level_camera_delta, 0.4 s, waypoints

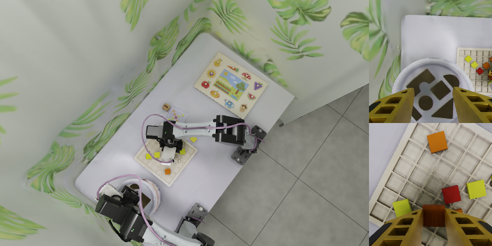R -63 1296 107, -3 94 -35, -99 0 11, 25. L -235 1059 -85, -36 90 25, 57 0 82, 48. Camera 1352, 0 98 18, 100 0 0

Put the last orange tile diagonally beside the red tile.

R469516439499473505495 L500500500500500500501
